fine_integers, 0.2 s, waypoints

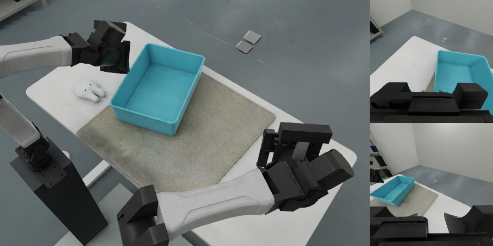R 401 -311 258, 73 61 -32, 64 -77 -1, 73. L 368 258 137, 65 34 -68, 52 -85 6, 40. Camera -45 -425 932, 41 40 -82, 69 -72 0
40111,-31067,25773,-21352,-7561,-15288,7339,36788,25763,13696,-26287,-7774,-11740,3994

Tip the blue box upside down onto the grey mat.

40111,-31055,25789,-21357,-7541,-15268,7339,37421,25117,13397,-26779,-6305,-12441,3972
